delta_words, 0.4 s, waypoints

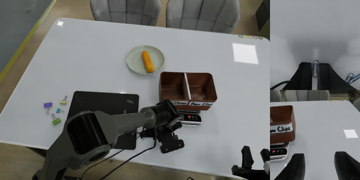R 352 556 128, 16 32 93, 99 -3 -16, 36. L 95 720 232, -2 100 0, -97 -2 -24, 5. Camera 733, 0 85 53, 100 0 0

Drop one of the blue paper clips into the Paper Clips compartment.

R right 0 close 1 L left 2 up 23 near 1 close 3
